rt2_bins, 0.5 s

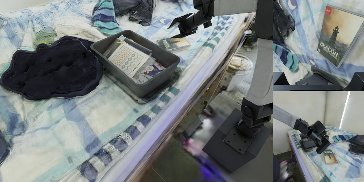R 500 -156 157, 69 -9 -71, -70 15 -70, 43. Camera 63 497 612, 47 -45 -76, -69 -73 0

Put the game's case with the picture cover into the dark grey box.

0 141 88 108 127 122 125 104
